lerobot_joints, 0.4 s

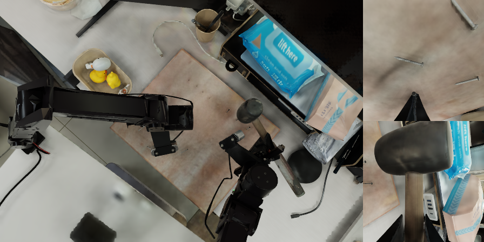R joints 11 78 41 8 -1 -72, 406 -218 141, 84 20 -51, 55 -21 81, 20. L joints -47 118 86 -58 -14 82, 287 50 28, 13 16 -98, -77 64 0, 1. Camera 180 -122 1022, 14 11 -98, 64 -77 0
{"right_j1.pos": 11.4, "right_j2.pos": 77.8, "right_j3.pos": 41.0, "right_j4.pos": 8.4, "right_j5.pos": -1.0, "right_j6.pos": -72.2, "right_grip.pos": 23, "left_j1.pos": -46.9, "left_j2.pos": 117.7, "left_j3.pos": 85.7, "left_j4.pos": -58.3, "left_j5.pos": -13.7, "left_j6.pos": 81.9, "left_grip.pos": 1}

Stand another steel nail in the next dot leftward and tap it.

{"right_j1.pos": 11.4, "right_j2.pos": 77.8, "right_j3.pos": 41.3, "right_j4.pos": 7.9, "right_j5.pos": -0.9, "right_j6.pos": -72.0, "right_grip.pos": 0, "left_j1.pos": -47.1, "left_j2.pos": 114.1, "left_j3.pos": 85.0, "left_j4.pos": -58.8, "left_j5.pos": -13.6, "left_j6.pos": 78.9, "left_grip.pos": 0}
